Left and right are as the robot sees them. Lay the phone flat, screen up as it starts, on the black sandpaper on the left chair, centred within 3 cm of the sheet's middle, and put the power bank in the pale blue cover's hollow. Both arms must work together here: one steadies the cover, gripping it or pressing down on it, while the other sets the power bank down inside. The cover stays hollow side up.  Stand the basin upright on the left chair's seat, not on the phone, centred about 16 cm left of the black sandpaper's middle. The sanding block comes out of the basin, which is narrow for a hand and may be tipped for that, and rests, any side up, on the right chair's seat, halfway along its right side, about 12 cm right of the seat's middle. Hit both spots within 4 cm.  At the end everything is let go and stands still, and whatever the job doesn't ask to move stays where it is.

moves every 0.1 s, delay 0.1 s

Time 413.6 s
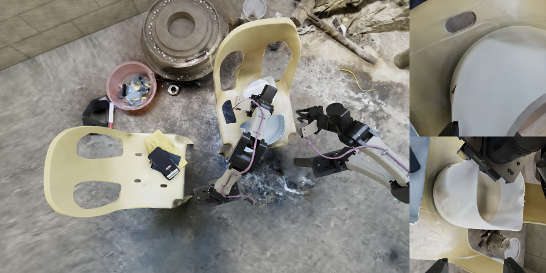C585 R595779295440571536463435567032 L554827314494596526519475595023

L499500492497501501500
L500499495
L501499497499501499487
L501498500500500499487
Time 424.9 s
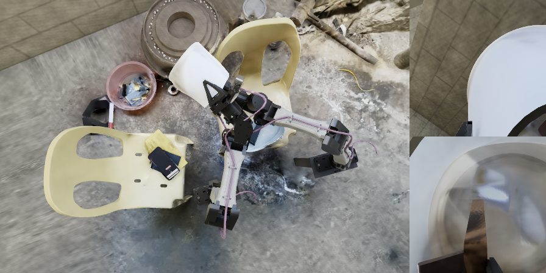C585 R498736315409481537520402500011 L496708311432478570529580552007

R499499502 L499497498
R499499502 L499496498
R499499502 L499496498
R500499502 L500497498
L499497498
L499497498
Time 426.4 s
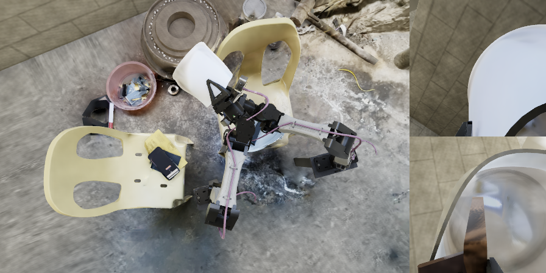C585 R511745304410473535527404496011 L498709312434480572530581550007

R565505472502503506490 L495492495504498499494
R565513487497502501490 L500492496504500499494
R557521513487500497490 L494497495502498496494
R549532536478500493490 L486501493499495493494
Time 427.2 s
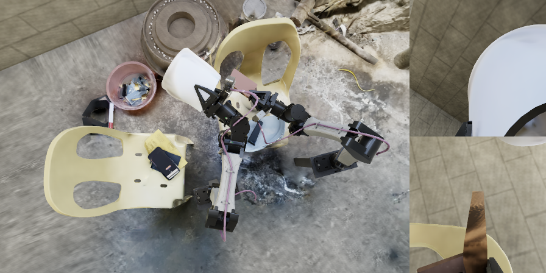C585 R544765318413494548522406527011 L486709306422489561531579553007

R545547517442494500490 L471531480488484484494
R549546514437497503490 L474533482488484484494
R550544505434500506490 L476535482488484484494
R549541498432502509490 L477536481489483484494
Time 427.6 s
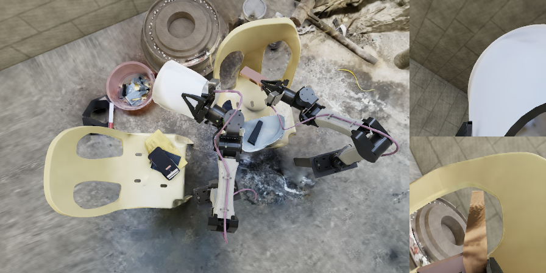C585 R560778331415518550527435571011 L477712300415505552537577552007

R547536489432505512490 L476539482489481484494
R545532485432507514490 L475545483488480484494
R544529480432510516490 L472551480487478483494
R542525477433512517490 L470553474487476483494
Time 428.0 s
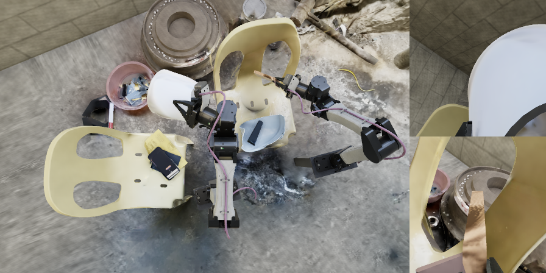C585 R576788335418537545545491589011 L470716295412522543545570556007

R539523473434514519490 L464554461487471480494
R537520472435515520490 L459553450488466478494
R534519470435517521490 L455555436490460476494
R532517470436518522490 L453558426490457475494
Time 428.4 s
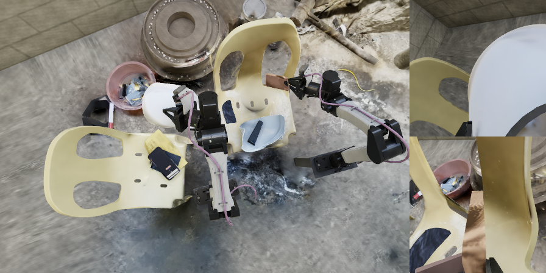C585 R590795334421547538560548564011 L458728287416548524550556566007

R528519469437519523490 L457561420491456474494
R525522469438520524490 L461562419492456473494
R517538471446517522490 L467562420496457473494
R510556473452513520490 L473562422499458473494
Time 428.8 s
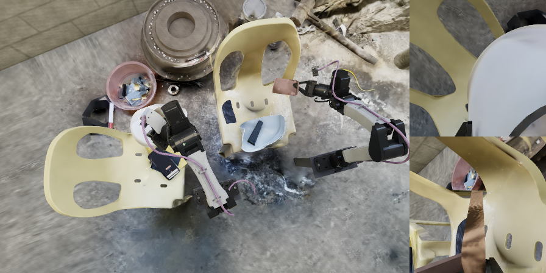C585 R601801331420550533556582511011 L443743265430572497533536587007

R498569471470505514490 L479564424502458474494
R490567472489498509490 L485570425503459473494
R486543478505494506490 L491574428506459473494
R484522485513491505490 L496573433509459475494
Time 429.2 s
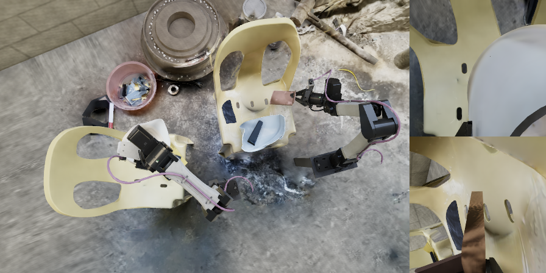C585 R602829323420555523551584481011 L432756243451586486500516599007

R488499493514493505490 L500571440513459478494
R491490497512494504490 L504570446515459480494
R494490494507495503490 L507572453518458483494
R496494490503495502490 L510573459519457484494
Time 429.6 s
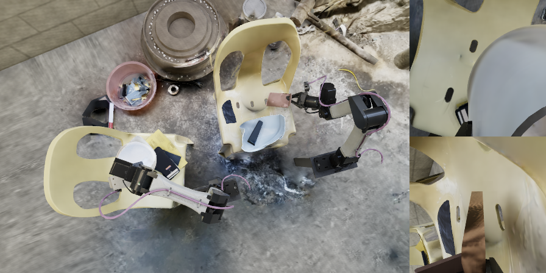C585 R600830324418550528550586491011 L426773224465593488460497592007

R496497488501495502490 L511577467520457487494
R496498487501495502490 L511579474521456489494
R496497488500495502490 L507589485519459491494
R497497490500496502490 L504596493517462492494
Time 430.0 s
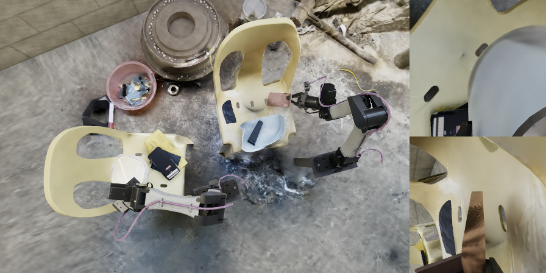C585 R599830323417549527550587493011 L424792213469595494426480565007

R498496494500497501490 L503587500513471492494
R499497497 L506575504509480491494
R499497499 L512549505506488491494
R499497500 L514531504504492491494
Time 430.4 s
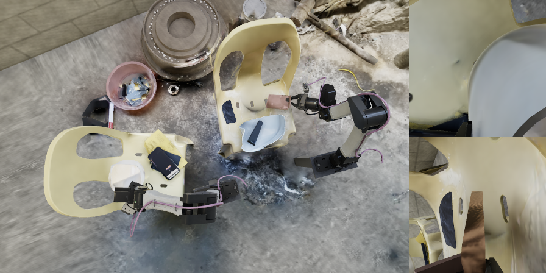C585 R599830321416549525549587494011 L421811212469595497415474545007

R500498501 L517523503503495491494
L521524502502496489494
L525525501501497487494
L528526501500497485494
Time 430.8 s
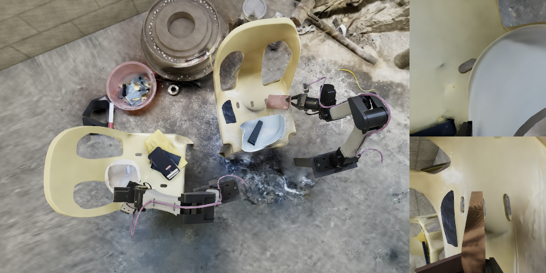C585 R599829321416549524549587494011 L418810213464593499415468542007

L528526500500498485494
L525522500499499487494
R500499502 L522515500499500489494
L515506500499500493494
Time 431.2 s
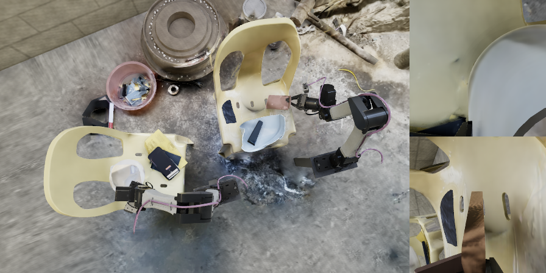C585 R599829321416549524549587494011 L424816213474596498411477539007

L507501500499500497494
L502499500
hold
hold
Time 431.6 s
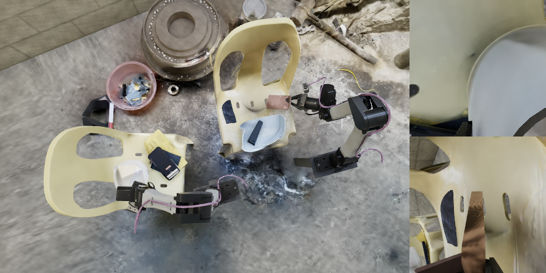C585 R599829321416549524549587494011 L425817212476597498410479539007

hold
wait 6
R500508498 L500508500
R499516495 L500518502
R499522494 L500526502
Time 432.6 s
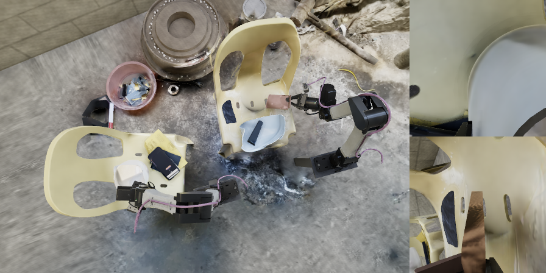C585 R599829322416548525548587496011 L426817212476597497410479539007

R500528491 L499531502
R500525492 L497529502
R501521494 L495525501
R500517496 L493518501
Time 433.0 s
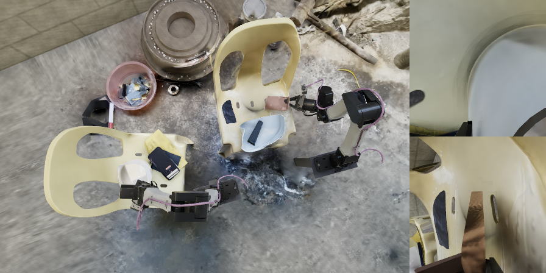C585 R598835320416548525548587495011 L428825213479598497410482540007

R500516496 L491514501501500503494
R500512497 L492510500
R500510496 L493509500
R501509496 L496508500
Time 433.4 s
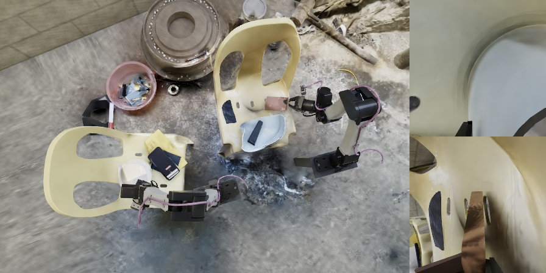C585 R598837320416547525548588496011 L426827213477597497411480540007

R501510495 L497508500
R501510495 L498508500
R501510495 L499508500
R501509495498500499514 L499508500
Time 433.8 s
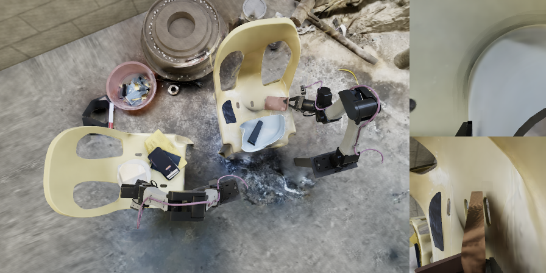C585 R598838320416548525548587495011 L426827213476597497411479540007

R501505496499500500505 L499507501
R501505497499500500514 L499507501501500500514
R501502498499500500506 L499507502501500500506
R500500499500500500506 L501507500500500499511
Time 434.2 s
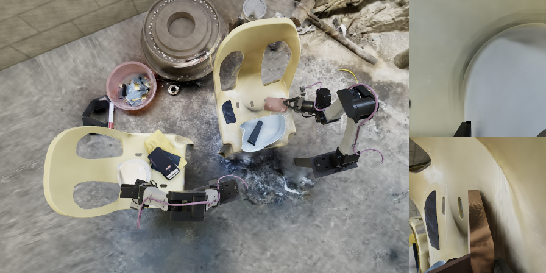C585 R599840319416548525548587495025 L420825215467594501414469540017

L523514493496499489500
R506497497 L523513493496499489514
R512495495 L524510494497499489512
R518493494 L524508494497499489513
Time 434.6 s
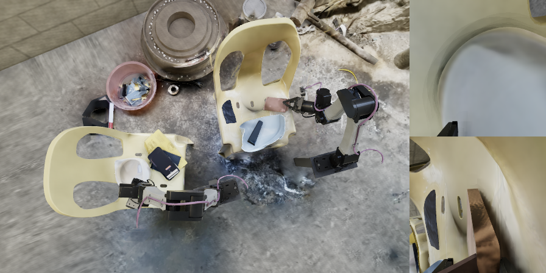C585 R599840318416549524549587494025 L419827215467594501414469540030

R520489495 L524507494497499489507
R517479496502498501500 L523507495497499490500
R514473493501497501500 L520506496498500491500
R511460492500496502500 L519492497499500493500
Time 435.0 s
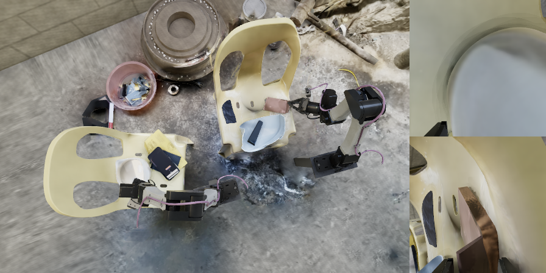C585 R606836318417550527550587493025 L422828214471596499412474540037

R511453490499496502500 L518478499499500495500
R510449488498496502500 L515464500
R510451484496497501500 L514455500
R508464482493497501500 L517452499
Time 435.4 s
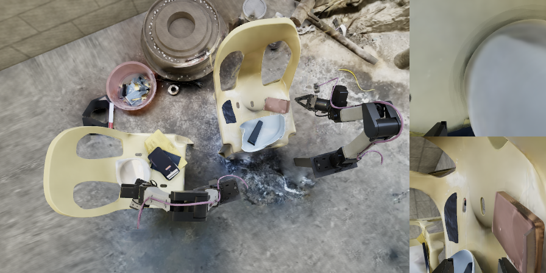C585 R609819320417547530549587499025 L426821214474597499411477540037

R506475483492497501500 L519452499
R503488486492497502500 L527449499
R501493490494497502500 L534445498
R500494494497498502500 L541443497
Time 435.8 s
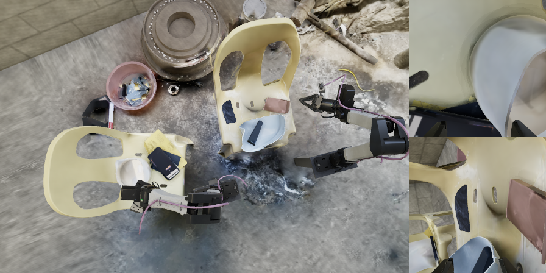C585 R611815316417550526550586494025 L433807213474597498411477540037

R500492498 L541443497
R500491500501498502500 L535454497
R500490500502498502500 L529465498
R499491501502498502500 L519480499
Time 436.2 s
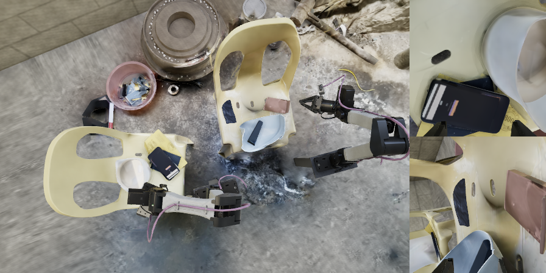C585 R611814315417550524550587493025 L443792213474596498411477540037

R499493501 L511489499
R499497500 L504492500
L500491500
L499491500
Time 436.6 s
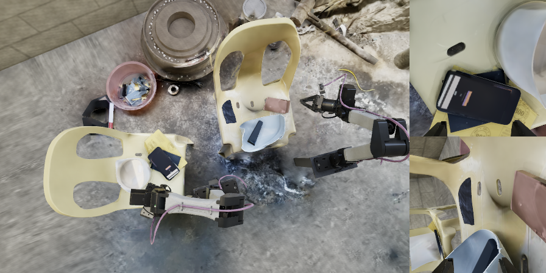C585 R610813315416548523548587495025 L446792212478598498410480540037

L498491500501500503500
L497491500501500503500
L498493500
L499496501
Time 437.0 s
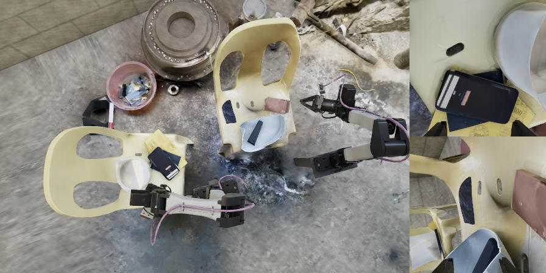C585 R610812315416548523548587495025 L445790212476597498411478539037

hold
hold
hold
hold
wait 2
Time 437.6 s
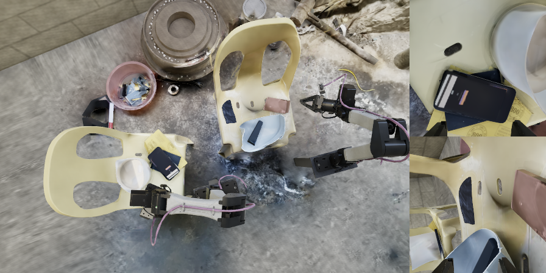C585 R610812315416548523548587495025 L445789212475597498411478539037

hold
hold
hold
hold
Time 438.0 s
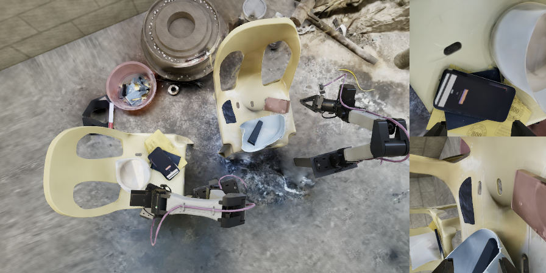C585 R610812315416548523548587495025 L445789212476597499411478539037

hold
hold
hold
hold
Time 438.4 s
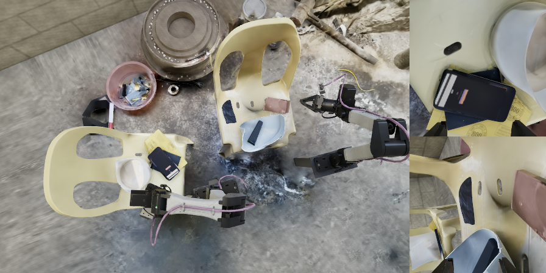C585 R610812315416548524548587495025 L445789212476597499411478540037

done
